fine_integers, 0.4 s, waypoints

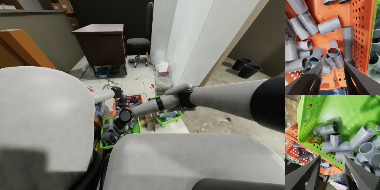R 307 178 133, 45 -2 -89, -64 69 -34, 45. L 484 221 110, 1 -1 -100, -100 -1 -1, 42. Base. Camera 64 60 700, 69 -1 -72, 0 -100 1
30675,17762,13274,-10595,24891,-2842,4497,48429,22078,10970,-22313,22106,-151,4161,0,0,0

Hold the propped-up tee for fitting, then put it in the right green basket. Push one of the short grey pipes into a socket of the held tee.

31418,18542,10775,-10641,24706,-2835,4612,48426,22074,10976,-22325,22100,-125,4215,-10,2,3
